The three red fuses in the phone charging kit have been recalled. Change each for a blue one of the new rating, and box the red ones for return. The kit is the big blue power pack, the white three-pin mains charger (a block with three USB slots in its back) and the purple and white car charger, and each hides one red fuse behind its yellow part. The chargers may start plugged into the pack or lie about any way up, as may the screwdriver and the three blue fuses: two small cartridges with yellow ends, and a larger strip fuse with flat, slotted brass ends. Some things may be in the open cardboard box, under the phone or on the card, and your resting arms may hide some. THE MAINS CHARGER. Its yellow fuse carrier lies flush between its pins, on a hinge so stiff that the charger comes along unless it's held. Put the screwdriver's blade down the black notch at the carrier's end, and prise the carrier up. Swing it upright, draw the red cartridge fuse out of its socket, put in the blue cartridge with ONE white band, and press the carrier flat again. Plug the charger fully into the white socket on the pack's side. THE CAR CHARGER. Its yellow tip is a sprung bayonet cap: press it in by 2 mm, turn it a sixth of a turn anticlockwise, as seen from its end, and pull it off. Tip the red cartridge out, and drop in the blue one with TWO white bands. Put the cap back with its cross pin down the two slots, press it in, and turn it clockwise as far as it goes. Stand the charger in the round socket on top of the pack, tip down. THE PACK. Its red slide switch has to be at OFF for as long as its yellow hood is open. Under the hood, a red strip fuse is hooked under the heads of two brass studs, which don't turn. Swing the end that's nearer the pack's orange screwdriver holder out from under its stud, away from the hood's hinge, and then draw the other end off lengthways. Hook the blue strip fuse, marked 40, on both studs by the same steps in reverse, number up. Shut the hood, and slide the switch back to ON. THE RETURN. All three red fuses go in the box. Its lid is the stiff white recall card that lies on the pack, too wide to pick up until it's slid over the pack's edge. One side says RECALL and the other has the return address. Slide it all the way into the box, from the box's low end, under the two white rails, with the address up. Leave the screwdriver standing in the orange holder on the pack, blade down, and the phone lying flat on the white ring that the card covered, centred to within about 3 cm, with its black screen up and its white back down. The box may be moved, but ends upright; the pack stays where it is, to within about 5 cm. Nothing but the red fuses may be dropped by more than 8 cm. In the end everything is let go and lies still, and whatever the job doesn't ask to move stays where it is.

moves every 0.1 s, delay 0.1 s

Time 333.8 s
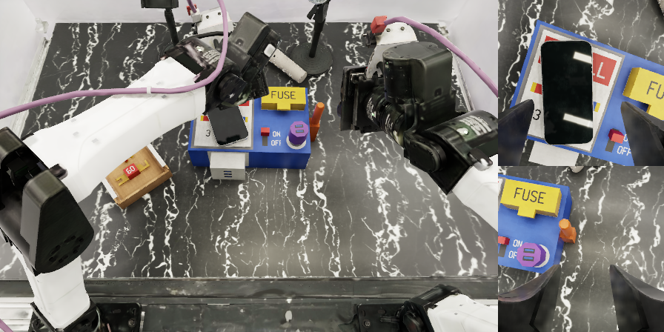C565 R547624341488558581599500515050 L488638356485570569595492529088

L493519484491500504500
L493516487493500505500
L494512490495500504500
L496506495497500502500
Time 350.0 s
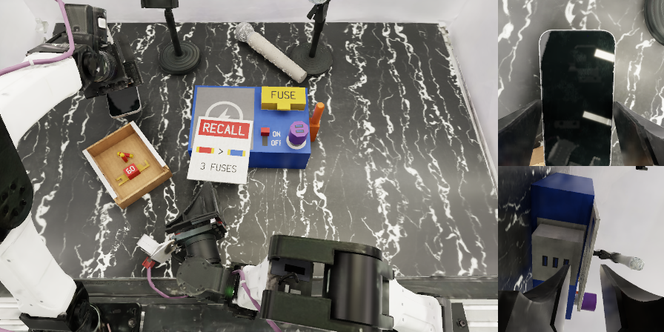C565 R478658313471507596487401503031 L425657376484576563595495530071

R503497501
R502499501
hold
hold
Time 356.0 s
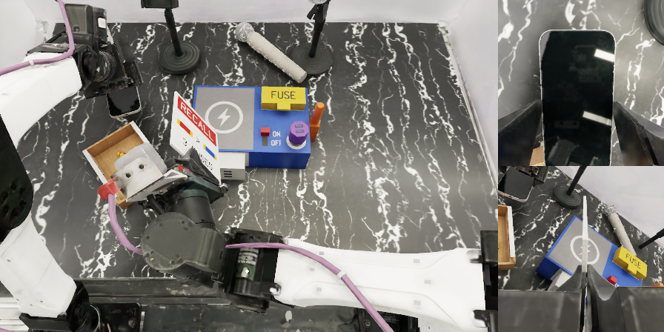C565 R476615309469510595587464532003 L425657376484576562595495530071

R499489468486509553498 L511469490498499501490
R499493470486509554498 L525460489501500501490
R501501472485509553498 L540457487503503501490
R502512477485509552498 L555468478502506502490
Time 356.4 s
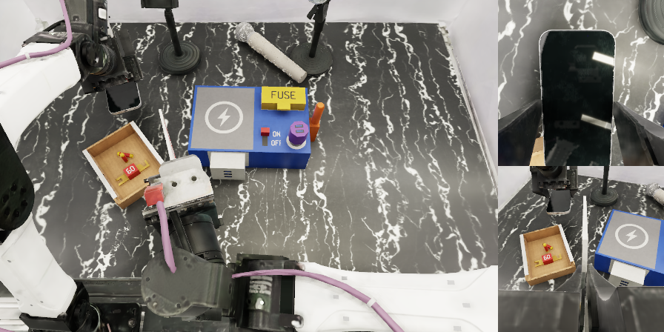C565 R474612298467509594593517531003 L430650375484577562596496529071

R501519480485509553498 L562477474501508502490
R501529485485509554498 L561485473500508502490
R500534488485509556498 L559490472500507502490
R500543493485509557498 L556493472499507503490
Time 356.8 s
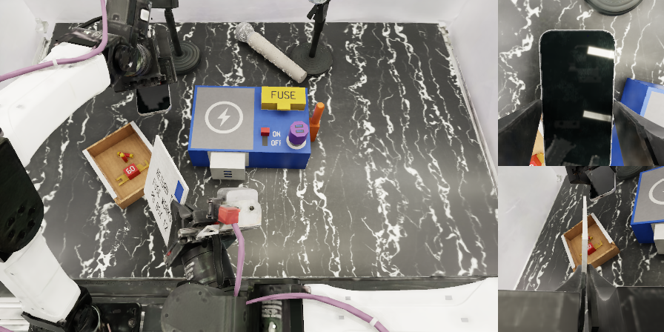C565 R474622292466509594575562521003 L452647369492577564599497516071

R499553497485508556498 L555492472500507503490
R500563499484508554498 L555491473500507503490
R501564499484508554498 L556490476501507503490
R500565499486507547498 L552490479502506503490
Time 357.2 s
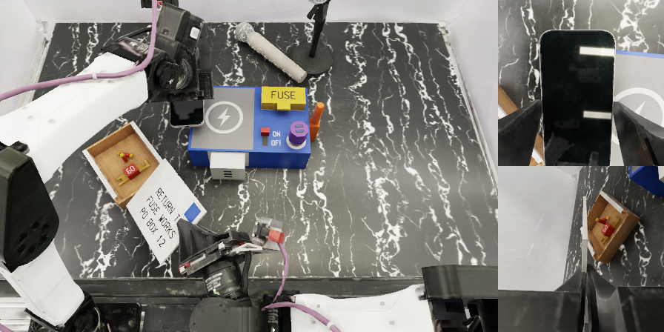C565 R474644290467510594541591504003 L472645362499577564600498504071

R500570499488506539498 L549496482501506503490
R498555509492506527498 L533504485499503504490
R494536518495506519498 L519509489498501504490
R493509517498505514498 L504509493498498504490
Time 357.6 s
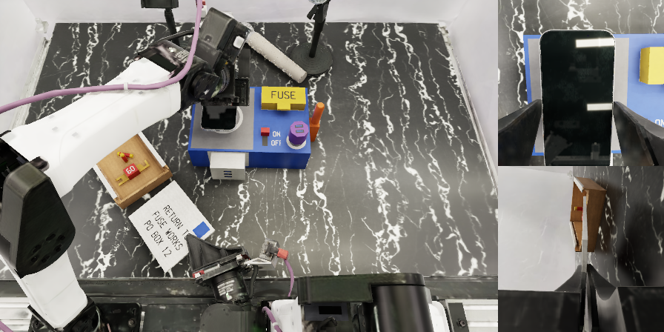C565 R474666290467513593517598493003 L488643357506575566600498494071

R492496513500504511498 L497506496498497504490
R495496507501503506498 L495504498499497504490
R497501503501503502498 L495504498499497503490
R498504503 L495505497499497503490
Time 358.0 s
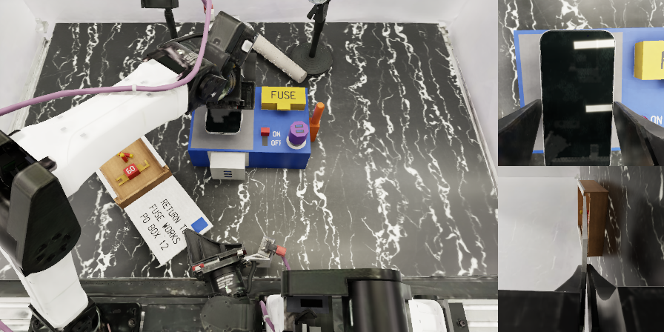C565 R472664293467510594506599491003 L488643357505576565600498494071

R498505503501503498498 L495505497499497503490
R499505503501503498498 L496505497499498503490
R502504503501503498498 L496505498
R503502503501502498498 L498503499
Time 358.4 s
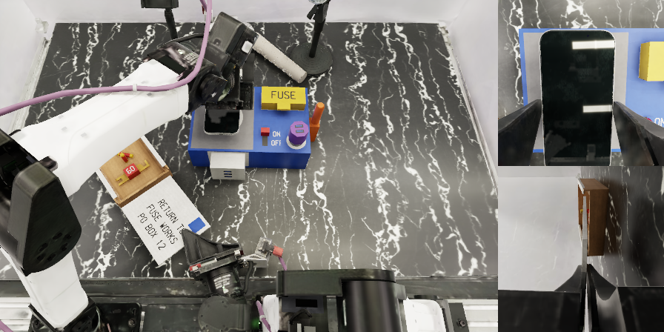C565 R471665293468510594506599491003 L487644357502576565600500497071

R503501502 L499502499
R502500502
R502500501
hold
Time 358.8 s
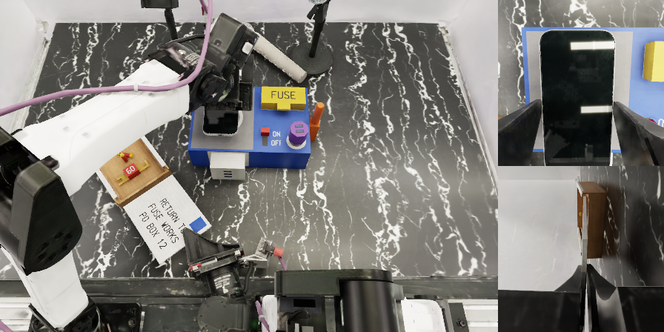C565 R471665293469510595506599492003 L486644357501576565600501497071

hold
hold
hold
R497501501500499499498 L502509501501500499490
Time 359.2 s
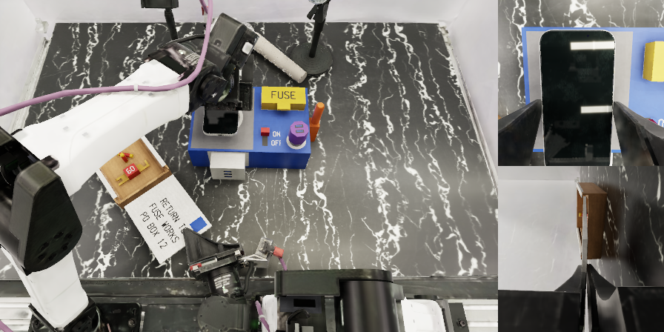C565 R471665293469510595507599492003 L486644357501576565600501497071

R494502501500498498498 L504518503
R491502506 L504526503
R487502509500499500498 L503530502
R487501509 L502527501501500500490
R488501506 L502521500501500500490
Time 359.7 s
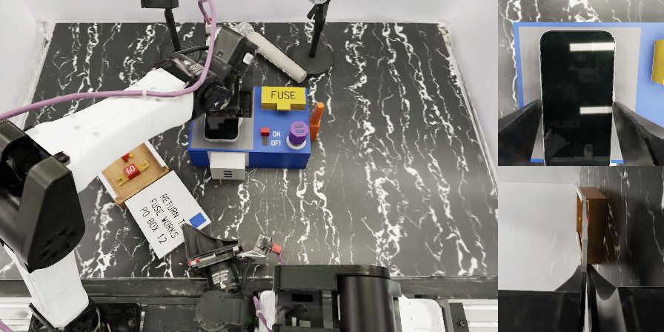C565 R470666297472509595508599493003 L486652356500577564600502497071

R490501502499496501498 L503512502
R490501501500496502498 L503506502
R490504499500496501498 L502505501
R491507499500497501498 L502505500
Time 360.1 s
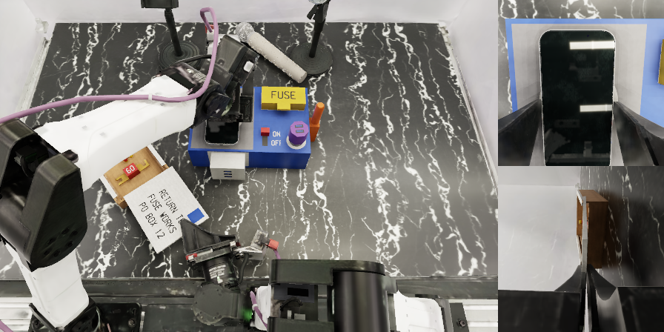C565 R469666298472509595508599493003 L486654357500576564600502497071

R492505498500497501498 L501505500
R492503497499497500498 L501505500
R493502497499497500498 L501505500
R494502497499497499498 L500505499
